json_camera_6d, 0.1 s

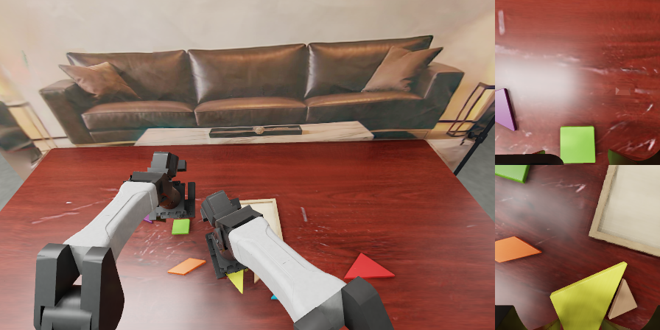R -30 264 657, -11 48 87, 94 -24 25, 47. L -206 160 789, -1 30 95, 100 -6 3, 74. Camera 702, -1 -73 -68
{"right": {"position": [-0.030, 0.264, 0.657], "rotation": [-0.332, -0.845, 0.419, 0.937, -0.243, 0.252], "gripper": 0.047}, "left": {"position": [-0.206, 0.160, 0.789], "rotation": [-0.062, -0.951, 0.302, 0.998, -0.055, 0.030], "gripper": 0.074}}

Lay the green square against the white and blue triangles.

{"right": {"position": [-0.034, 0.279, 0.672], "rotation": [-0.349, -0.825, 0.444, 0.931, -0.250, 0.267], "gripper": 0.036}, "left": {"position": [-0.206, 0.155, 0.789], "rotation": [-0.066, -0.956, 0.286, 0.998, -0.059, 0.033], "gripper": 0.074}}
